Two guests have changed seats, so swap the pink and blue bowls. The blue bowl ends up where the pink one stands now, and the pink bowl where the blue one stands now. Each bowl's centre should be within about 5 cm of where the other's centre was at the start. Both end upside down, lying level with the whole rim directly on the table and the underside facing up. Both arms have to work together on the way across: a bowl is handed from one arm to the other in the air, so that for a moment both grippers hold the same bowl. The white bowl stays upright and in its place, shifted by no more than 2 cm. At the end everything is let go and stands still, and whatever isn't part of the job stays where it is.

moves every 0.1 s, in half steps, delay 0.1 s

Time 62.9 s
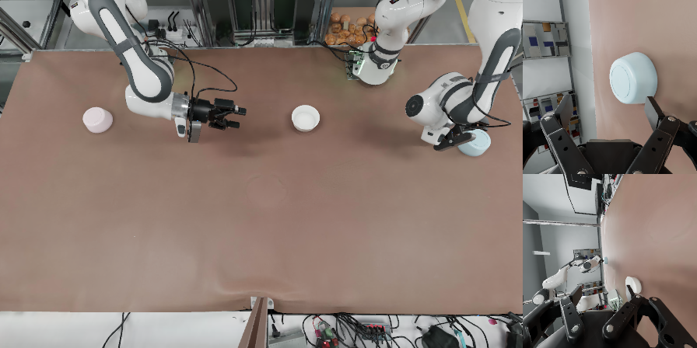C571 R482694366594533497467594501087e376592443 L696729369587549496451587500087e635595433

L446422528
L459448523
L469470520
L477486521505500505500
L481496520505500505500
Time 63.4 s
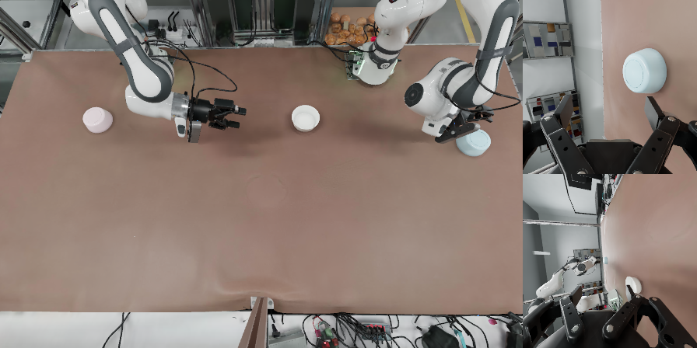C571 R482694366594533497467594501087e376592443 L691718370587548496452588500087e628590445

L482496518505500505500
L482496516505500505500
L484492512
L489490507
L494490503
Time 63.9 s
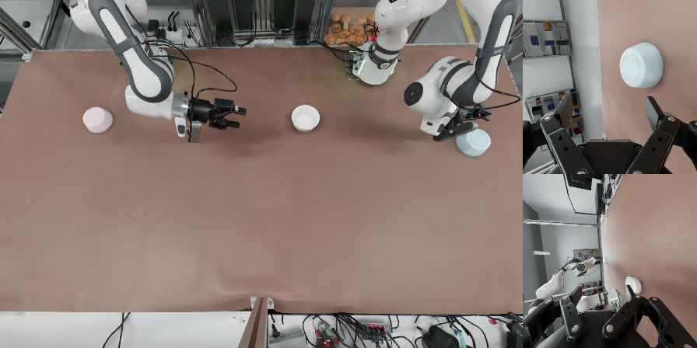C571 R482694366594533497467594501087e376592443 L689718372586550497450586502087e627590447

L498494502
hold
hold
L502506500
L500506498
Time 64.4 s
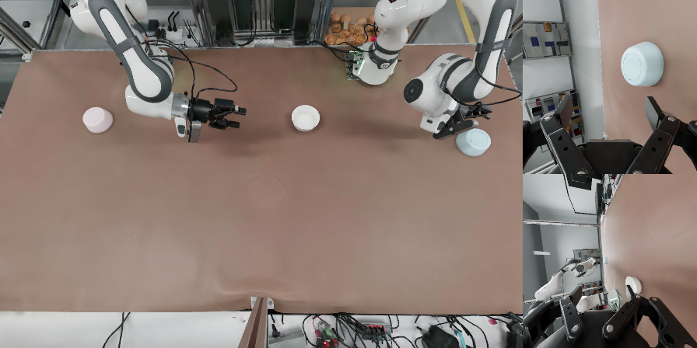C571 R482694366594533497467594501087e376592443 L689716372586550497450587502087e626590449

L500506498
L500504498
L500504498
L500504498
L500504498
L502504498
L502504498
L502504498
L502504498
L502504496
L502502496
L502500496
L503498494
L502498496
hold
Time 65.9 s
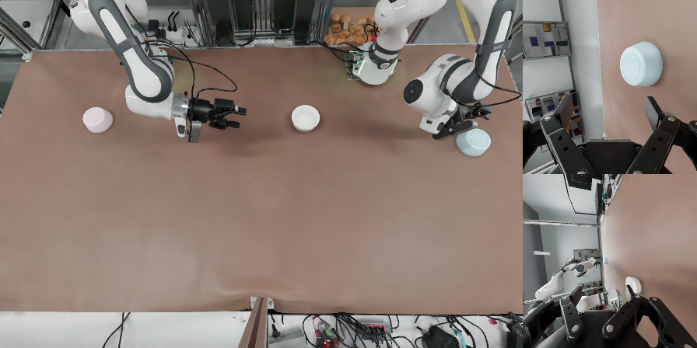C571 R482694366594533497467594501087e376592443 L689717372586550497450586503087e626590449

done
